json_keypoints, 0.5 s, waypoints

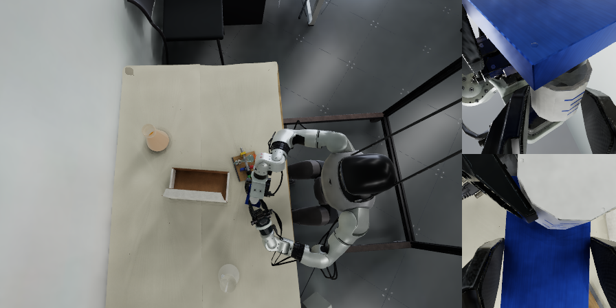R 312 -2 145, 16 54 -83, 95 -30 -1, 60. L 323 30 194, 29 -89 34, 95 31 -1, 34. Camera 417 89 1143, -2 -25 -97, -100 10 0
{"right": {"points": [292.5, -66.4, 244.4, 273.6, 10.5, 145.7, 350.1, -13.8, 144.8]}, "left": {"points": [287.7, 137.4, 153.5, 348.4, 38.3, 193.9, 297.1, 21.8, 194.5]}}

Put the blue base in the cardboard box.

{"right": {"points": [292.6, -66.5, 244.4, 281.2, 7.9, 145.6, 342.7, -11.5, 144.9]}, "left": {"points": [285.1, 138.6, 137.2, 339.9, 37.6, 177.3, 301.5, 25.0, 177.9]}}
